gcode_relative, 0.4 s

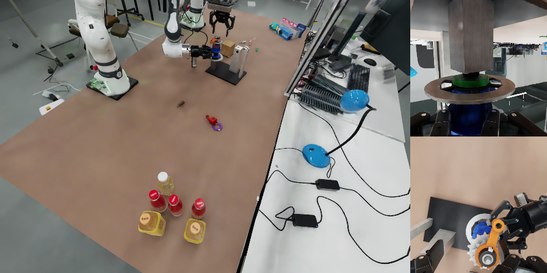R 463 -61 284, 0 1 -100, -99 -11 0, 79. L 433 -22 141, 88 48 0, -48 88 0, 40. Camera 834 -1081 767, -20 53 -83, 89 44 6

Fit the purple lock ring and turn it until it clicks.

T1 G91 G1 X19.0 Y-37.2 Z-17.2 A-0.2 B0.1 C3.6 S79.1
T2 G91 G1 X0.0 Y0.0 Z0.0 A0.0 B0.0 C0.0 S0.0
